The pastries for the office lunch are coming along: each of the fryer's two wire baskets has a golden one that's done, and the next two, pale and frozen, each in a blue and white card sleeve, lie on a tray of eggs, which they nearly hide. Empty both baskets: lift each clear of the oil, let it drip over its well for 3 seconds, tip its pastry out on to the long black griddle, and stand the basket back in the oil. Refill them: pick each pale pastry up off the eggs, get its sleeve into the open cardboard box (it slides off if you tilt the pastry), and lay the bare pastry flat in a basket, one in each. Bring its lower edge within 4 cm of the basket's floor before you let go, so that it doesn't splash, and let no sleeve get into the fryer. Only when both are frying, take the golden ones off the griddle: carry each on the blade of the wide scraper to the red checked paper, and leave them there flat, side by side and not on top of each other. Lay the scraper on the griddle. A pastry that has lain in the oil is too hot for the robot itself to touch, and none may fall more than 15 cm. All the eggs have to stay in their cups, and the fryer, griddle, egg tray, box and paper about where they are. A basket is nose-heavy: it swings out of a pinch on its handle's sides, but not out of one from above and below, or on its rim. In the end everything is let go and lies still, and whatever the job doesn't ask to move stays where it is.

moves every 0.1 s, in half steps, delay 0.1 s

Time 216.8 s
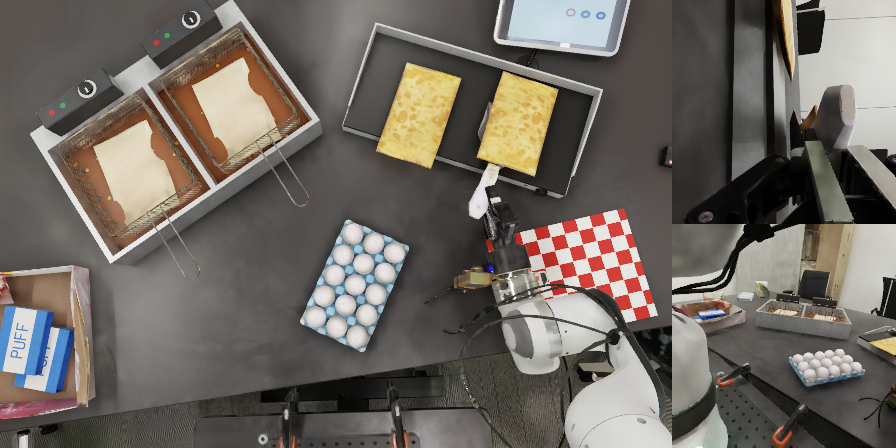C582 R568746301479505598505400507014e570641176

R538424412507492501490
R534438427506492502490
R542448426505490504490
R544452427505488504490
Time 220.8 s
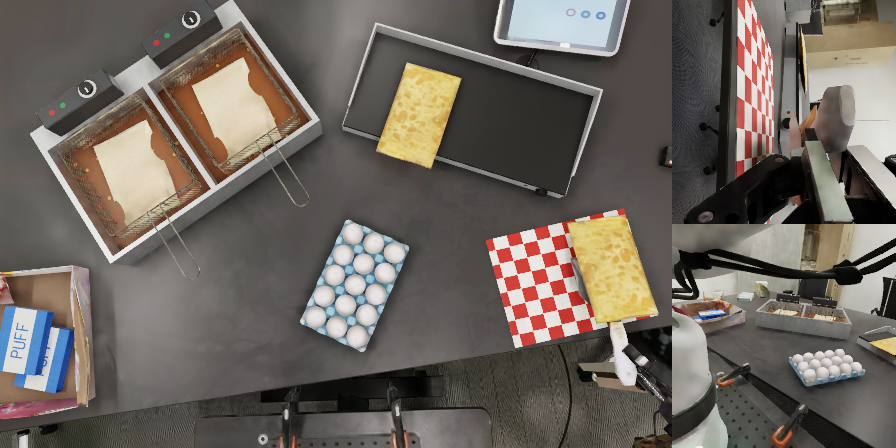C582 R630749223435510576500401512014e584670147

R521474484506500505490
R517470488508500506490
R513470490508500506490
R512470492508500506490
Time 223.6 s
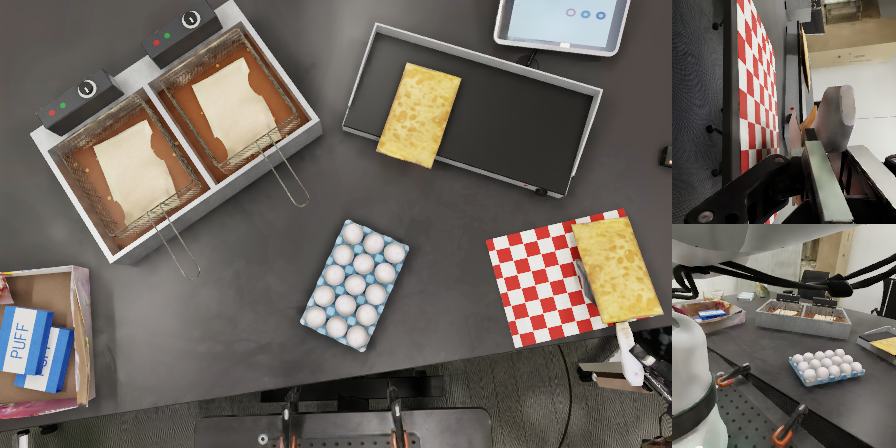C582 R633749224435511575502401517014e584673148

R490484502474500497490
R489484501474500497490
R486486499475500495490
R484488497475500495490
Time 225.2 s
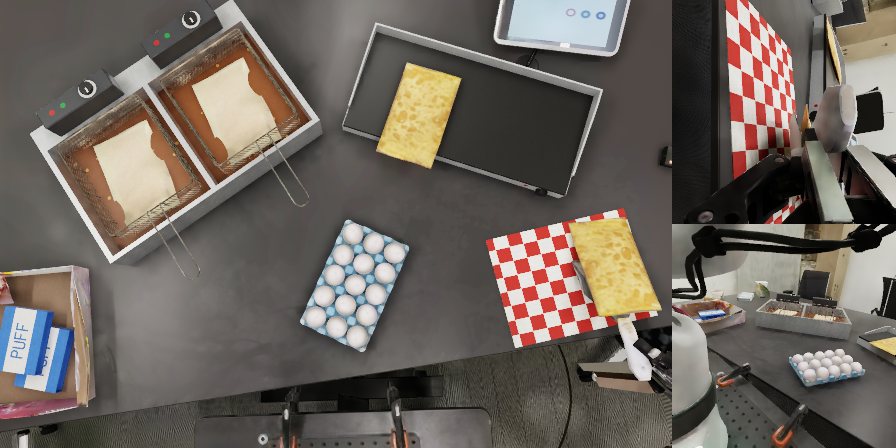C582 R632744226435528571500407537014e583657152

R497506500
hold
R506500502
R506500502
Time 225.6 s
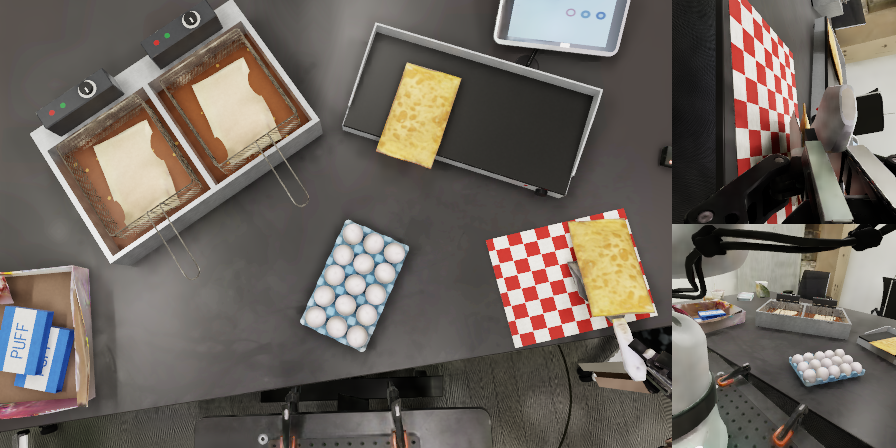C582 R631745226435528571500407537014e583657152

R506500502
R506500502
R506500502
R506500502
R506500502
R504500501
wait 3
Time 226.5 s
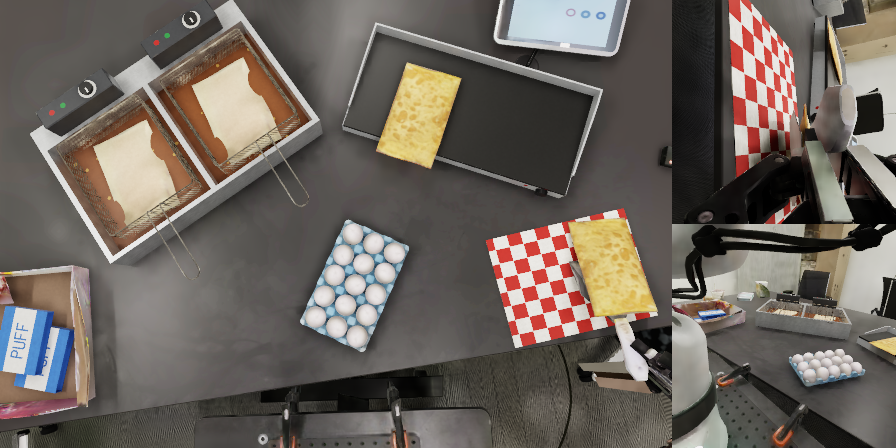C582 R632745226435528571500407537014e583657152

hold
hold
hold
hold
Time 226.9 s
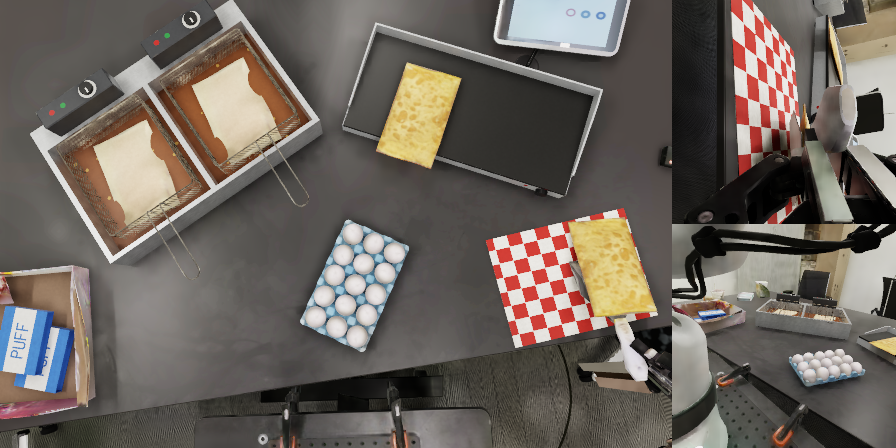C582 R632746226435528571500407537014e583657152

hold
R499496502
R499496502
R501494498499500502490
R504494495
R510490488493500499490
R516486480489500501490
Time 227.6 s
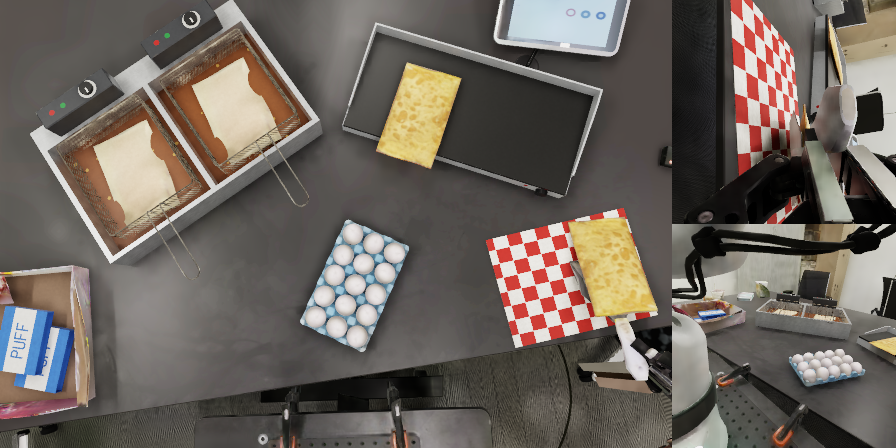C582 R632745226436528571500407537014e583658152

R521484468484500500490
R520482457483498499490
R519482446481498498490
R516478436480498499490
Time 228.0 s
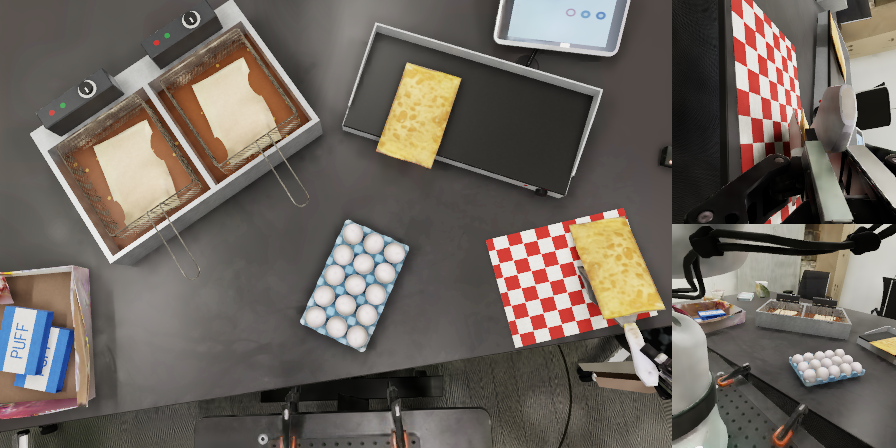C582 R636744223436531571500409541014e583657151

R515476432480498499490
R514474429480498499490
R513474428480498499490
R513476428481498498490
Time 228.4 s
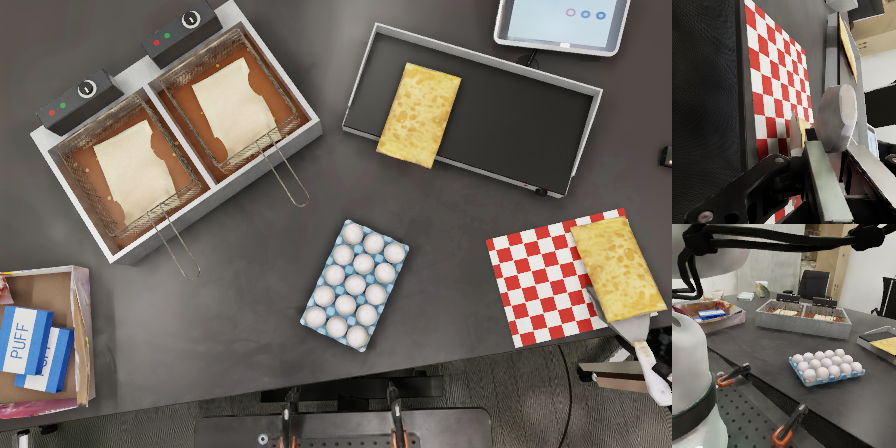C582 R639742214437536568500412547014e583656149

R509480430483496499490
R505484434486496499490
R502488444490498500490
R501490452490498500490
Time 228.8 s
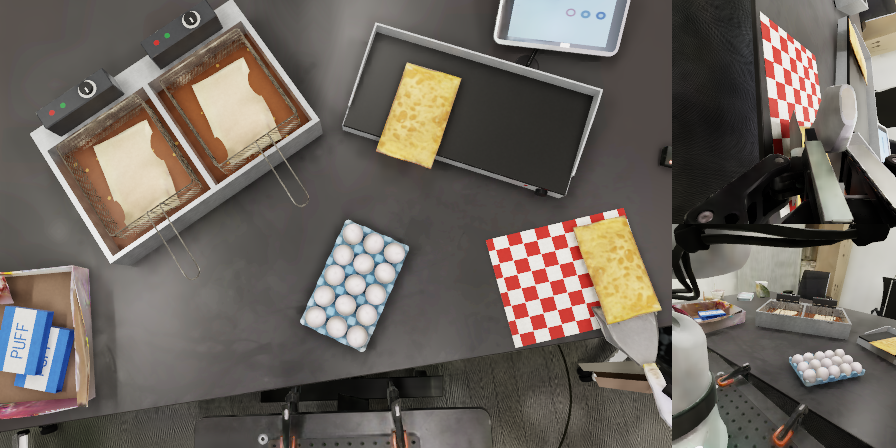C582 R642740205436540566499414551014e583654146

R499490458493498499490
R498492462493498499490
R497492466493498499490
R497492469494496498490
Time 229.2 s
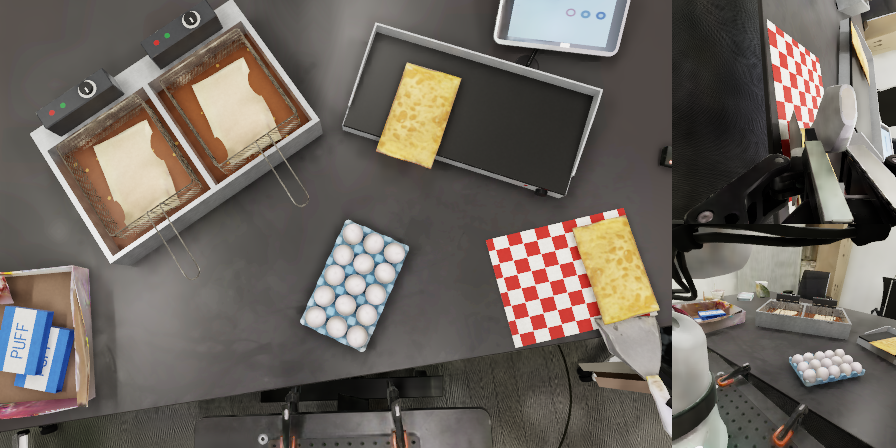C582 R642739200437540566500415552014e583654144

R496492473494496498490
R497494475494496498490
R497494472494496498490
R497496475494496498490
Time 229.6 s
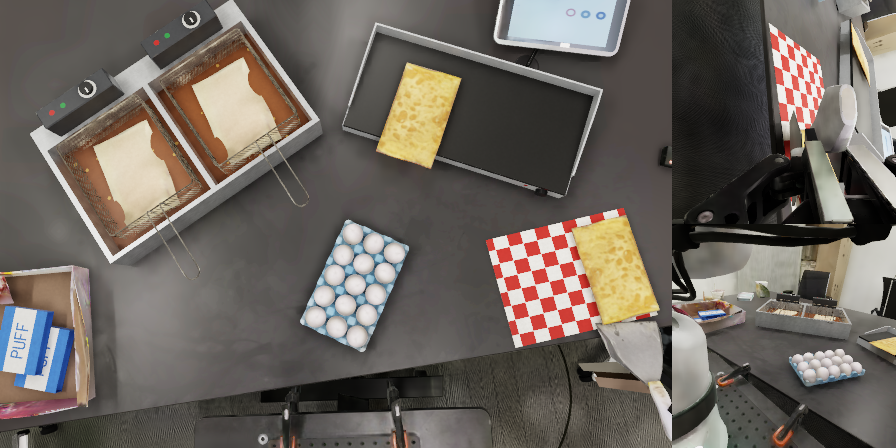C582 R643739198436541566500415553014e583654143

R496496479494498498490
R496498483494498498490
R496498486494498498490
R495498488494496498490
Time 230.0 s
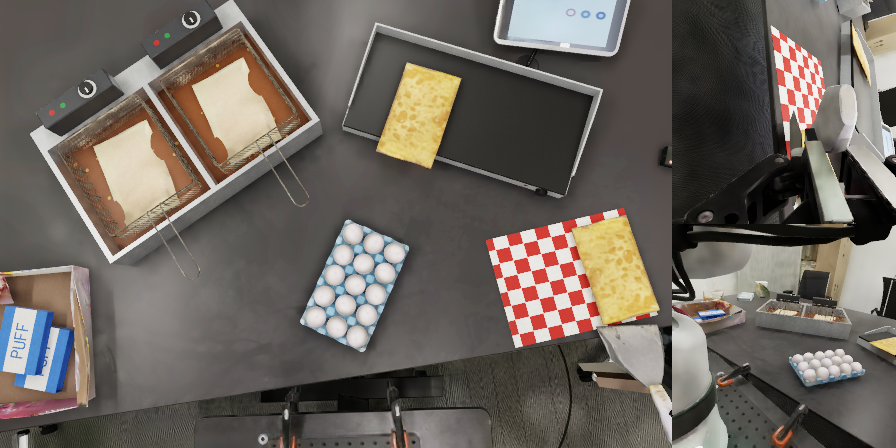C582 R643738196436541566500415553014e583654143

R495498488494496498490
R495498491
R495496493
R495496496
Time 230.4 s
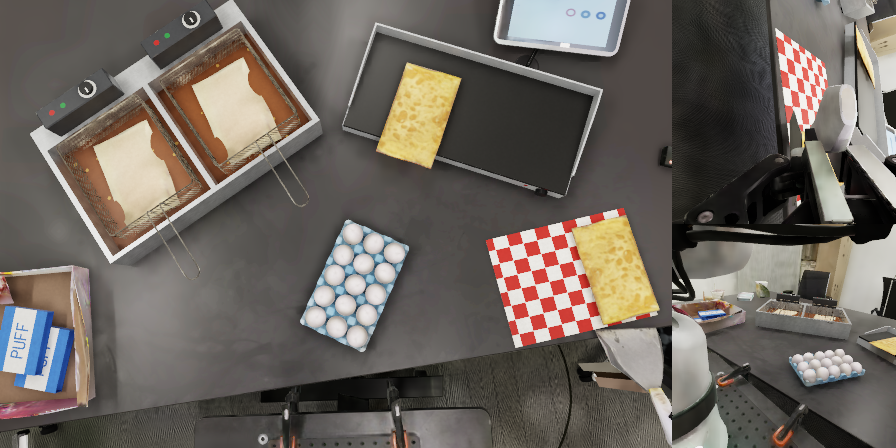C582 R643738195436542564499416555014e583654143

R494498501
R493502502
R493504502
R494504501
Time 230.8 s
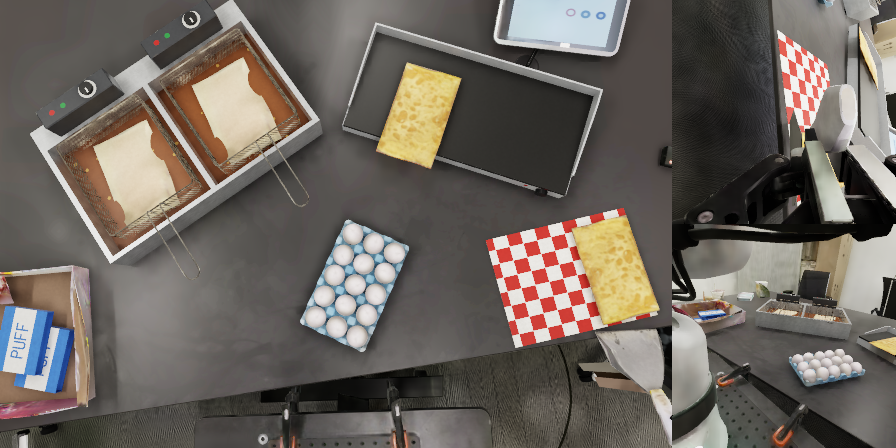C582 R643738195436543563498417556014e583653143

hold
hold
hold
R504498501
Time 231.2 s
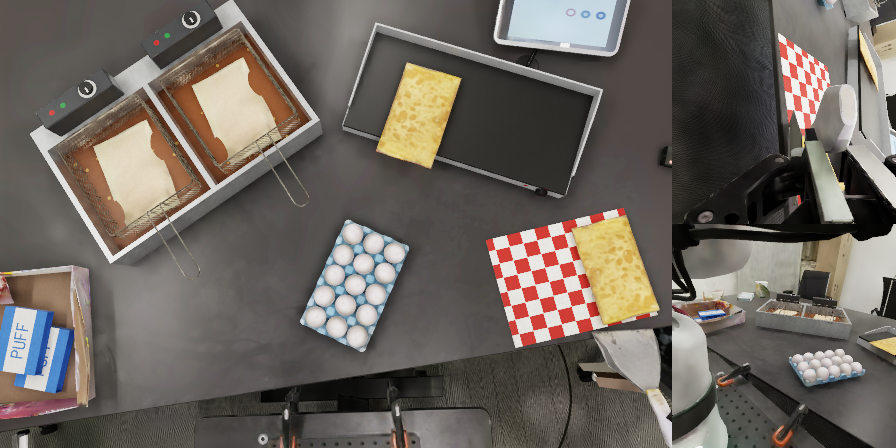C582 R642738195435543563499417555014e583653144

R504498501
R504500501
R504502501
R504502501
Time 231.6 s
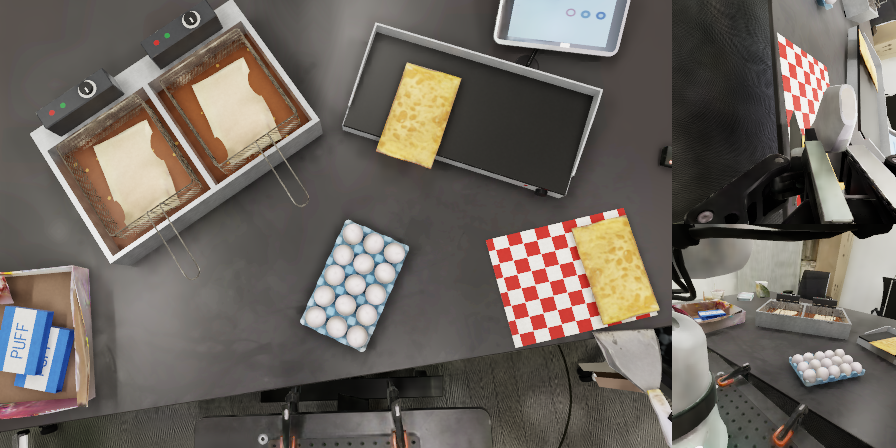C582 R642738195435543563498417555014e583652143

R503502503
R503502503
R503502503
R502502501
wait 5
R501488498503502500490
R501474496
R496442489507504501490
R493412484510506500490
R472400490512508502490
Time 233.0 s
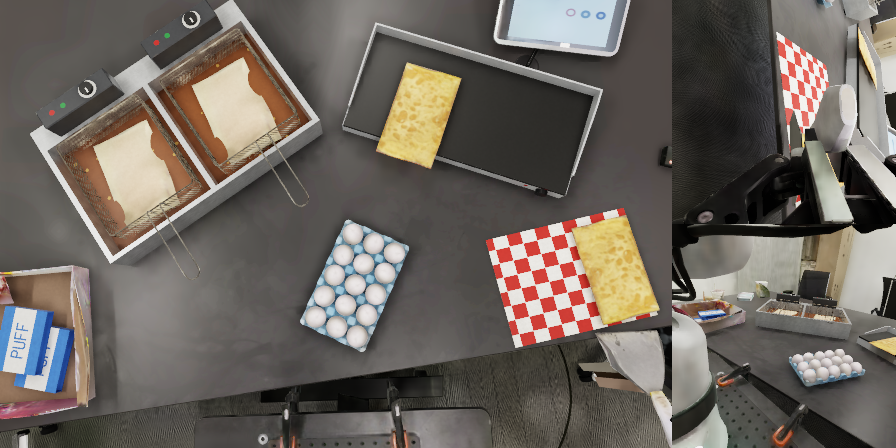C582 R643736194436543564498417555014e582650143

R452396499513508503490
R422422519510508503490
R406448536510508503490
R405472544506508502490
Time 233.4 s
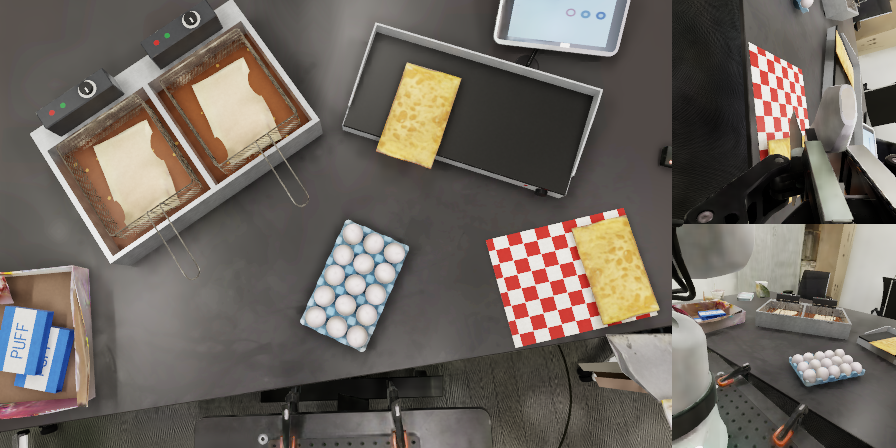C582 R638724193439540568500414551014e578638142

R400486550504508501490
R401492551503508500490
R405490549504508498490
R407488548504510498490
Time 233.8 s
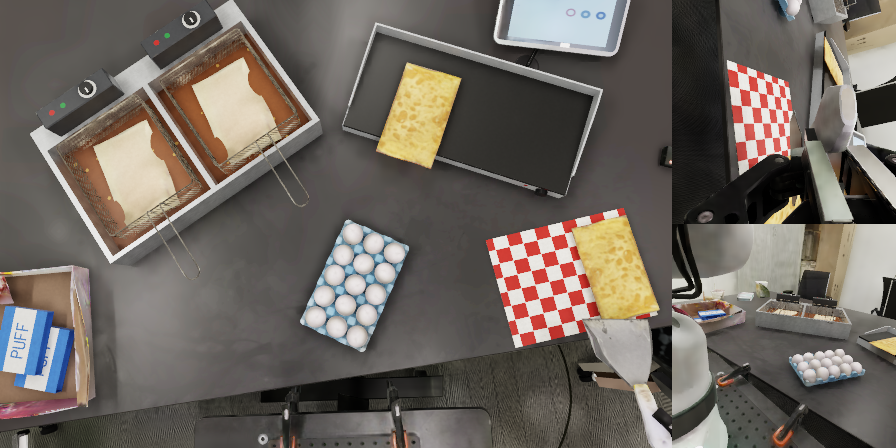C582 R625723200440537570503413549014e572626144

R408486546504510498490
R412486544504510498490
R412486544503510497490
R414486546504510495490
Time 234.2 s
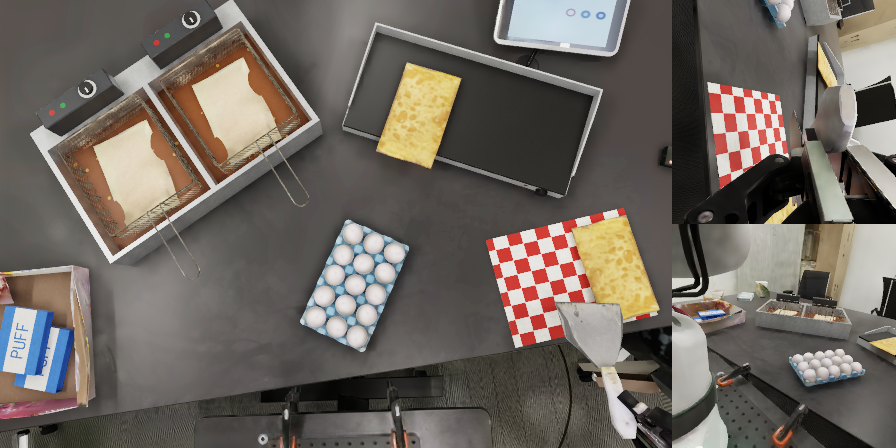C582 R612723207441535573505412547014e565617147

R418486547504510495490
R418484547504510495490
R418484547503508497490
R422484545503508497490
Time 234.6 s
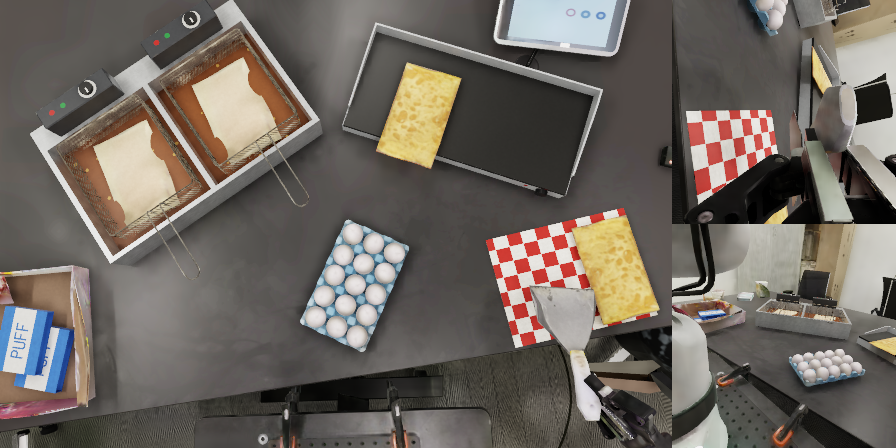C582 R600723213444534575506411545014e559611148

R422484548504508495490
R424486549504510495490
R427486549504510495490
R427486549504510495490
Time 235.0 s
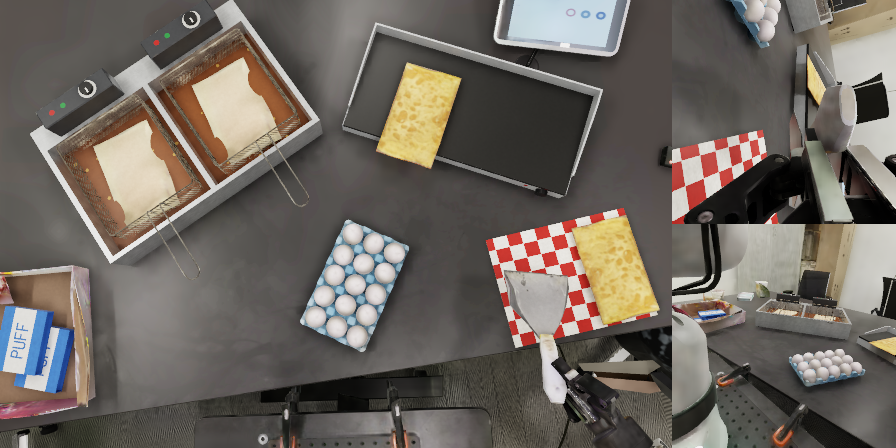C582 R585723221446533577507410543014e552605150

R427488549504510495490
R427488549504510495490
R427490551504510495490
R427490551502510494490
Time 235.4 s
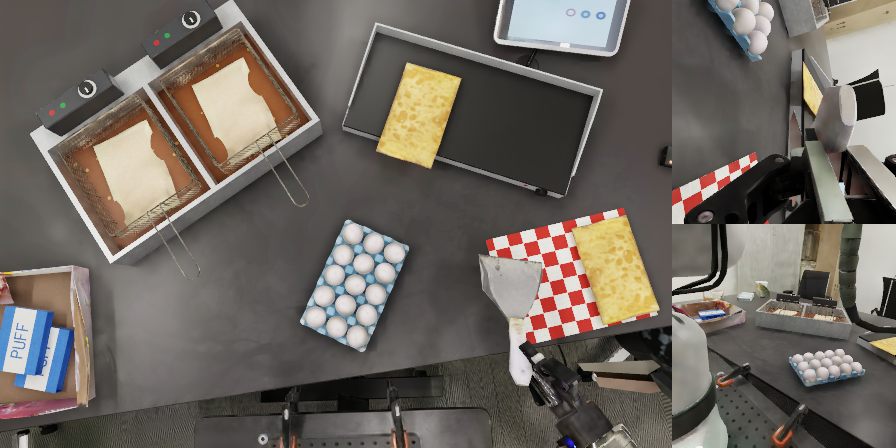C582 R572723227449532580509410542014e546601152

R428490553502510494490
R453488539501508496490
R454488540503508497490
R453490544504510495490
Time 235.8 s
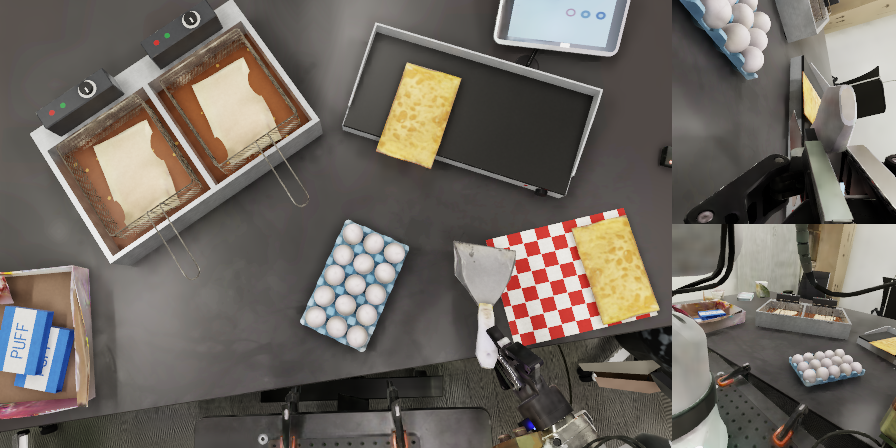C582 R560725233451532581510410542014e540598154

R444492552504510495490
R455492546504508495490
R449492546504506495490
R449492549504508495490
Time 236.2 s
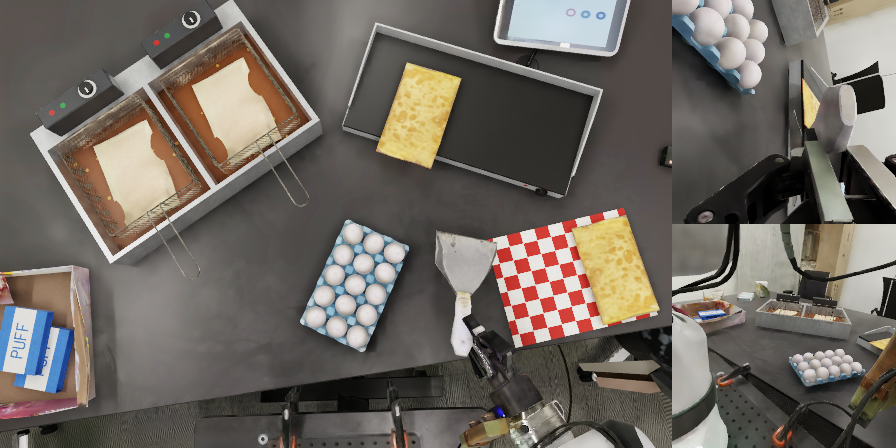C582 R550726238454532583511409541014e536597156

R443492557504510495490
R455490549503508497490
R451490550503508497490
R450490555504508495490
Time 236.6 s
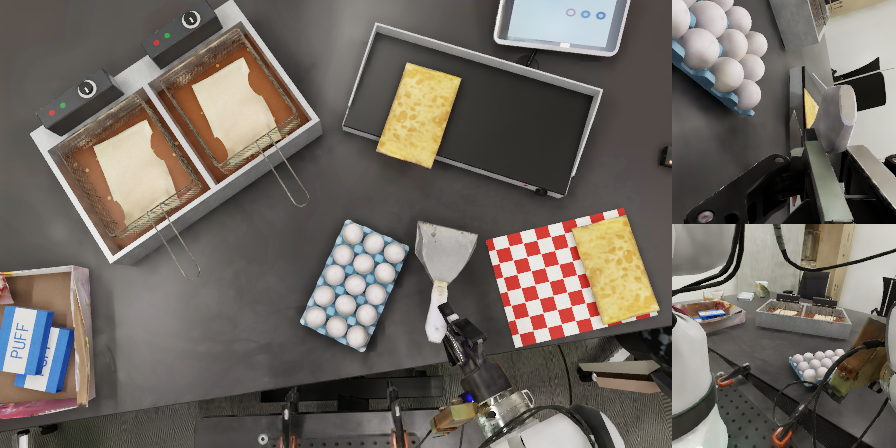C582 R539728243457532585513410541014e533596158

R442492561505510497490
R454490553505506497490
R450492555505506497490
R449492559505508497490
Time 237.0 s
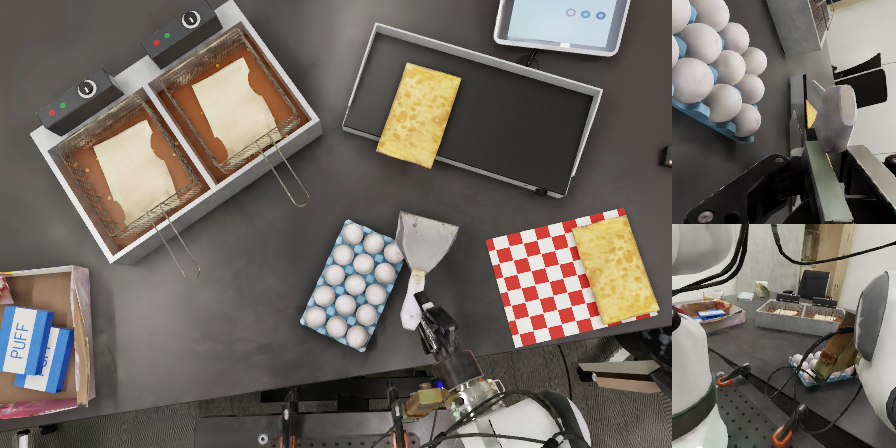C582 R529730248460532586514410540014e530596161

R441494566505510497490
R450494558505506497490
R450498565504506498490
R450504573506508499490
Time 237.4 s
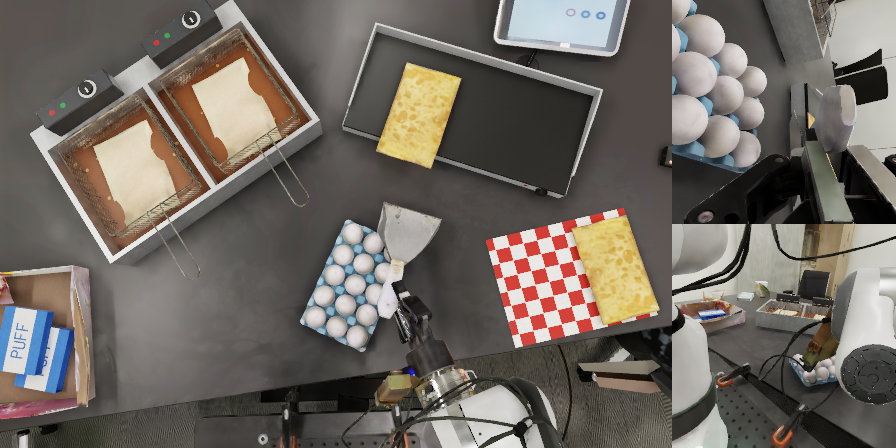C582 R519731253464533587514409540014e527596164

R455506577506508499490
R466520589506506499490
R482532601506504499490
R509538616507504501490
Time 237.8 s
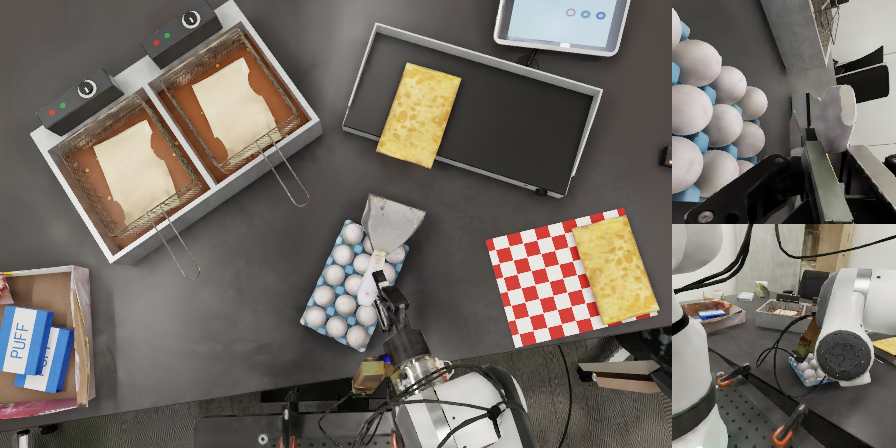C582 R511733258467533588514409540014e525597168

R524544623506504502490
R533534618506504502490
R537524610504504501490
R536510602504504501490
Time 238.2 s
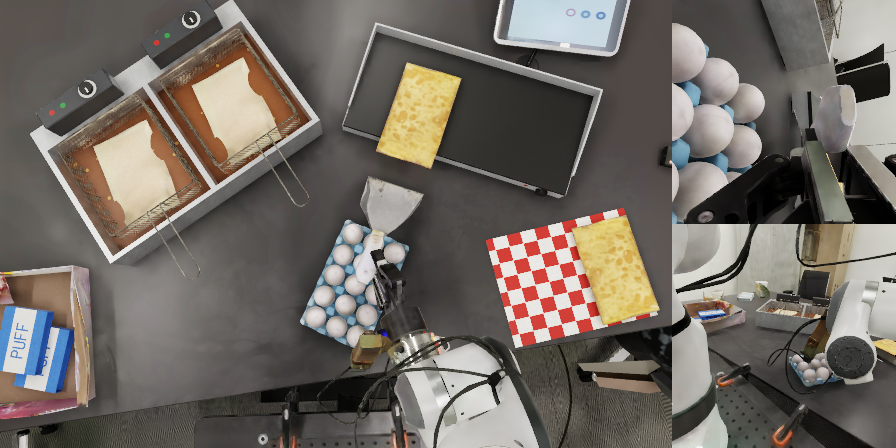C582 R512737268467533589515409539014e530602175

R531498595
R525492580
R523486573
R523480570
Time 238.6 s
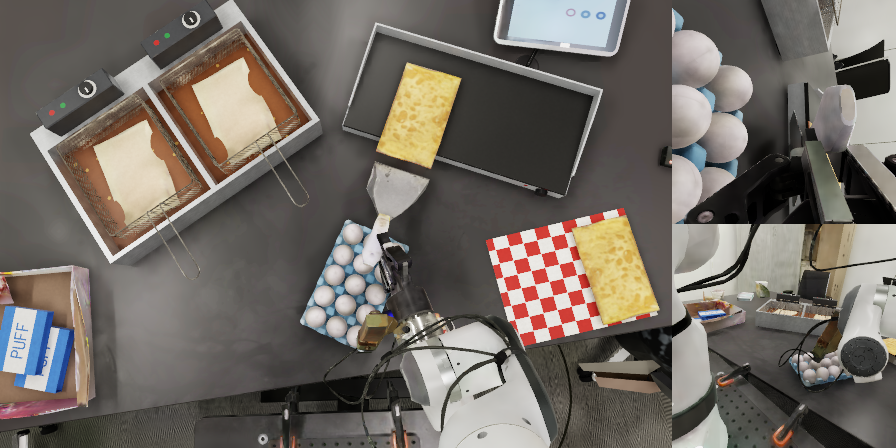C582 R514738276468533589514409539014e532605178

R522472565
R519466559
R517466552
R513466547
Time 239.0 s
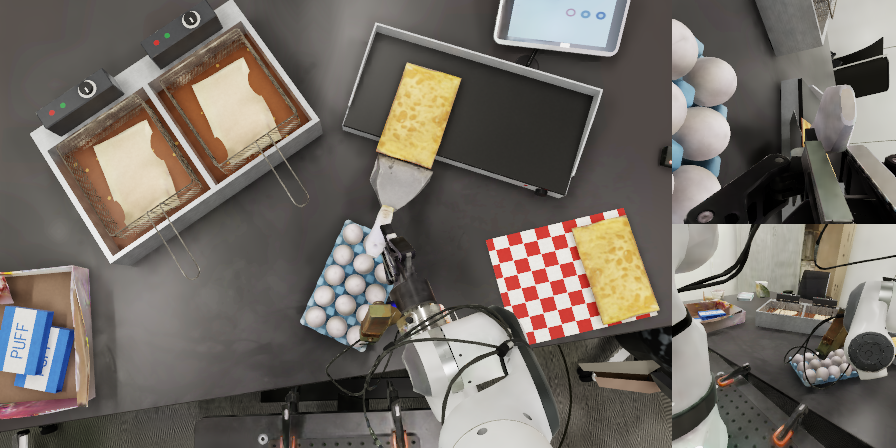C582 R516736280468533589514409539014e532605179

R510468542
R510470539
R509472536
R509474536
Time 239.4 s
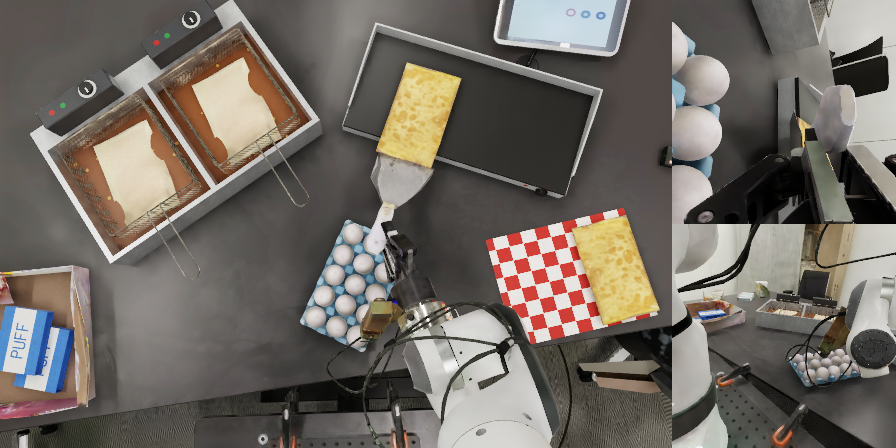C582 R516735281468533589514409539014e532605179

R509474536
R509474536
R507478532
R506486521
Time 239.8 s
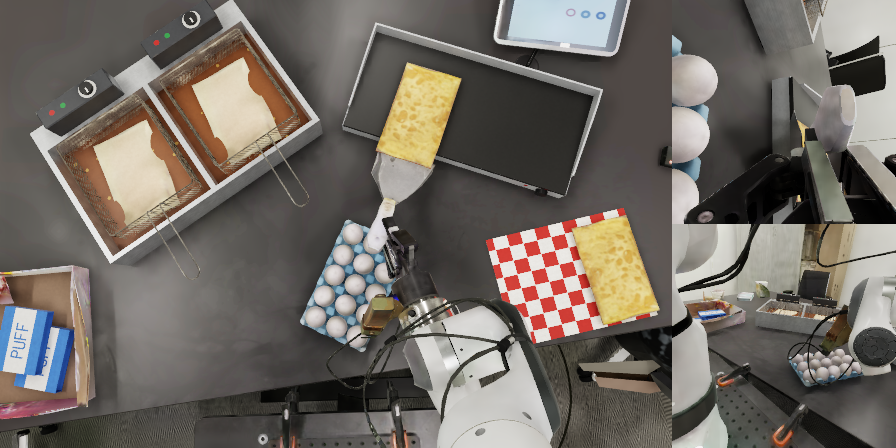C582 R517733283468532589515409538014e531605179

R504494511
R505500504
R504502498
R503502497
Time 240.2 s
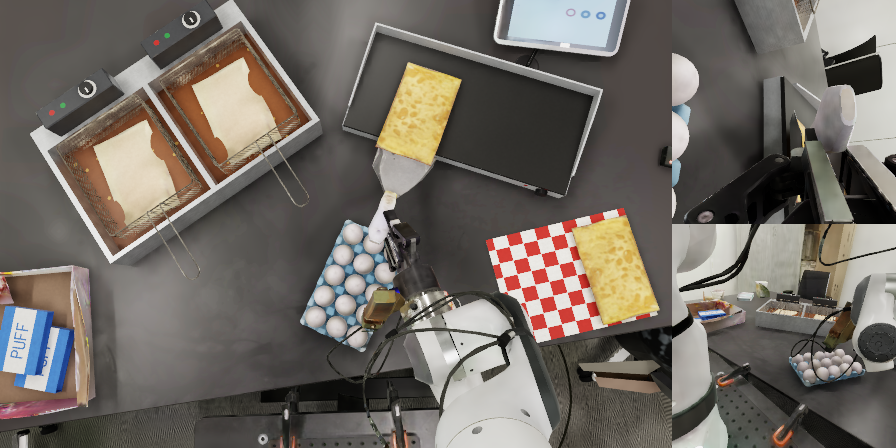C582 R517732285468531590516409537014e530605179

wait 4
R499502502
R501502506
R505502519
R509502530
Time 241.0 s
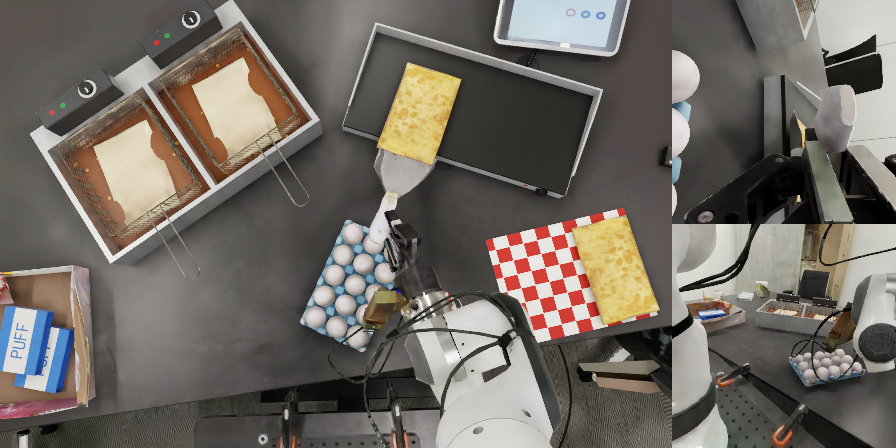C582 R517732285468531590516409537014e530605179

R514506545
R518514554501500498490
R519524562
R520532568503500500490
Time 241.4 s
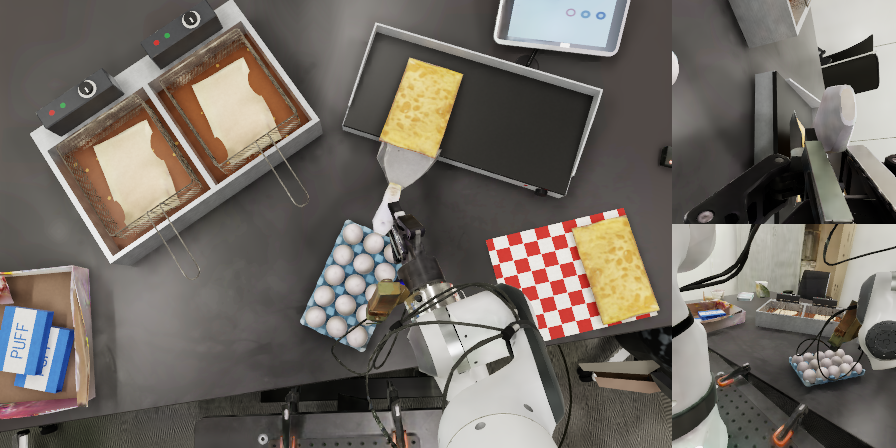C582 R519730290469530590515408536014e531606180

R521536572503500500490
R525536577506500499490
R525534580
R527532581504500498490
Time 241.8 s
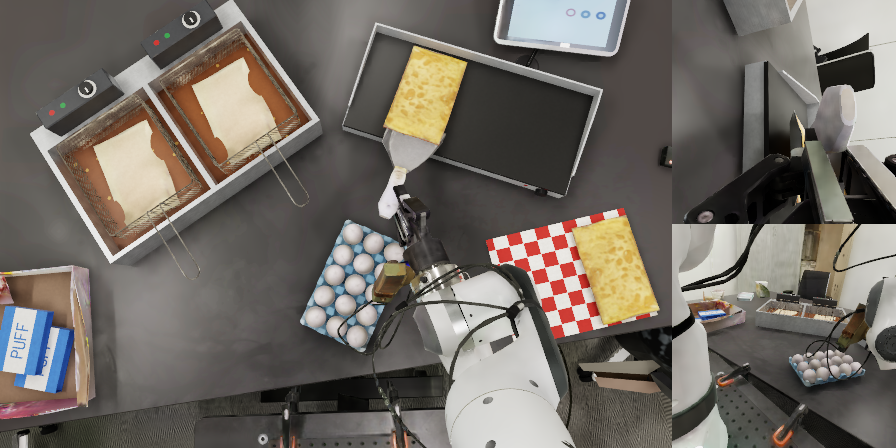C582 R522732299469528591514407534014e533610185

R527532581505500497490
R523530579
R518528564504500498490
R517526555504500498490
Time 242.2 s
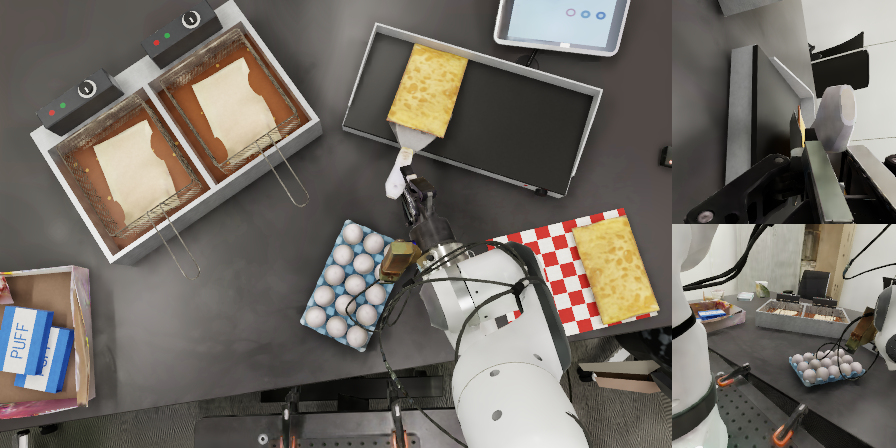C582 R525734308469526591513406531014e535616190

R515522548
R514520543504500498490
R514518537
R512510536507500498490
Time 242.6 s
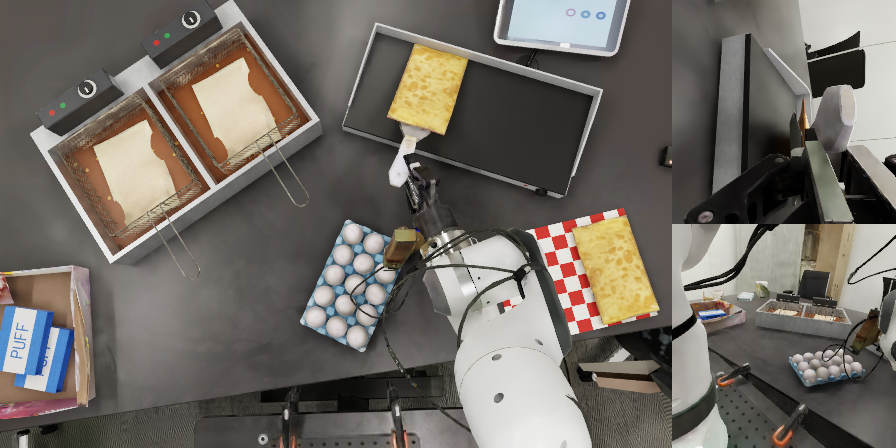C582 R527734314469524592512405529014e536619192

R511504534510500498490
R509502530510500498490
R508502525510500498490
R506502521510500498490
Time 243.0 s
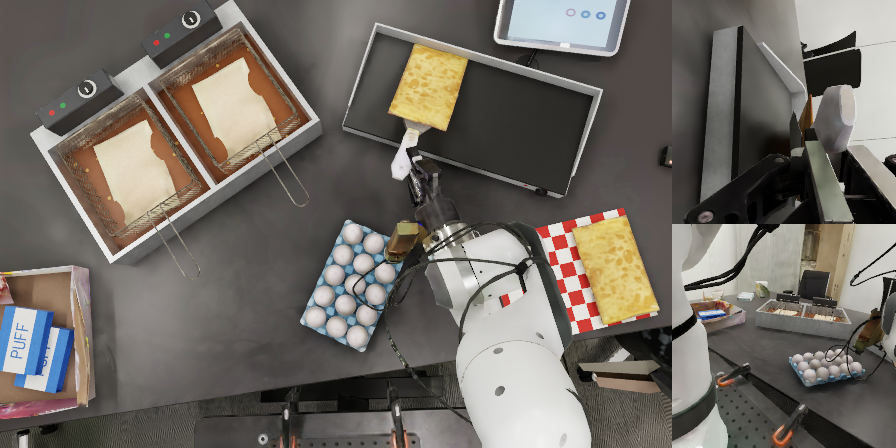C582 R528734317469523592512405528014e537621194

R504504517510500498490
R504504514510500498490
R504506514507500498490
R504506514507500498490
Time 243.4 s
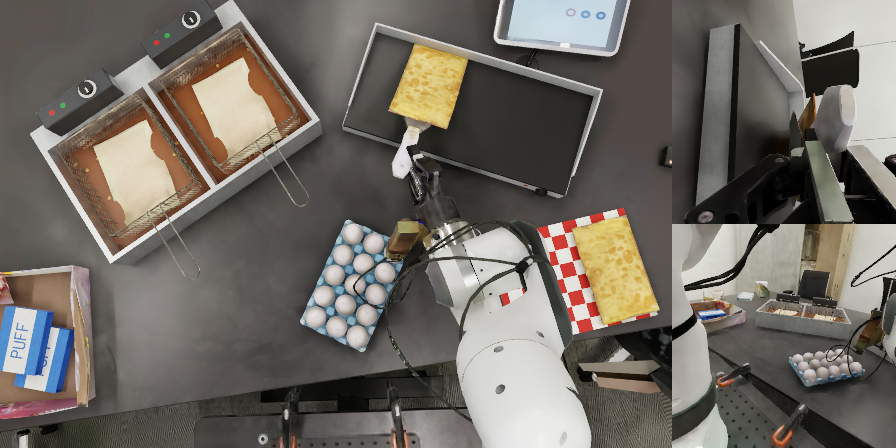C582 R528734318469522592512404527014e537622194

R504504511507500498490
R502504510
R501502506
hold
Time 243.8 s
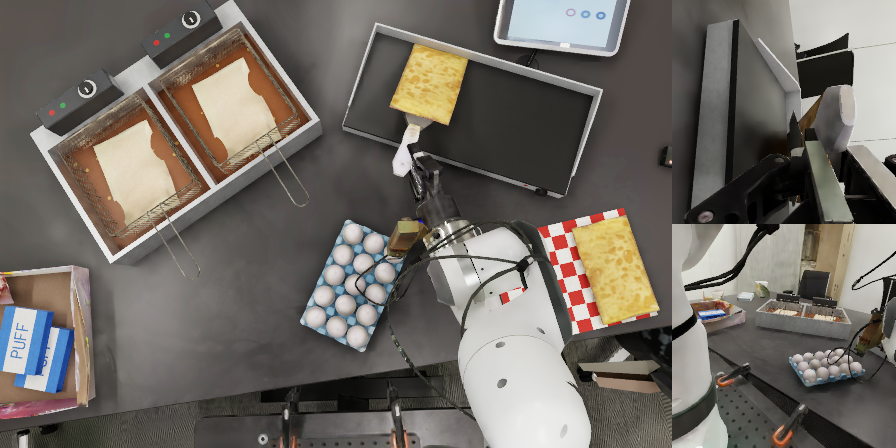C582 R529735319469520593511403524014e538623195

hold
R500496500
R501496498
R501496498
R501496498
R500496497
R499496494
R498496490
R496496483
R494488479503502500490
R492480475504502498490
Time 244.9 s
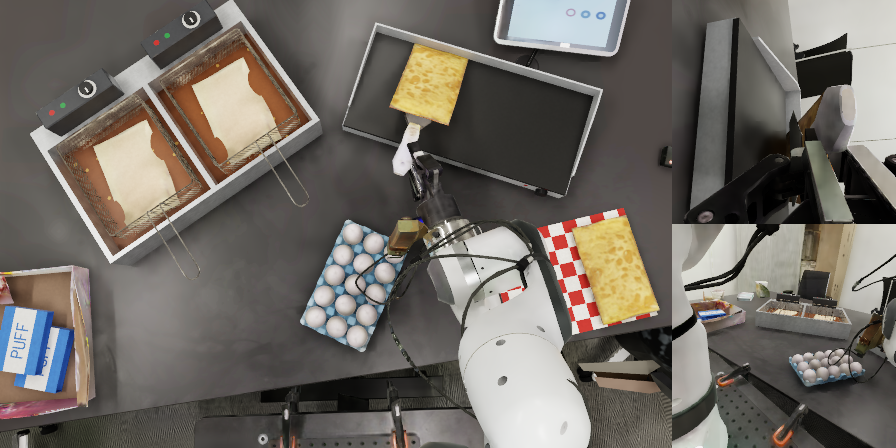C582 R529735319469519593510403523014e538624195

R491470470507502498490
R491462467508500496490
R493462468508500496490
R497466469507500498490
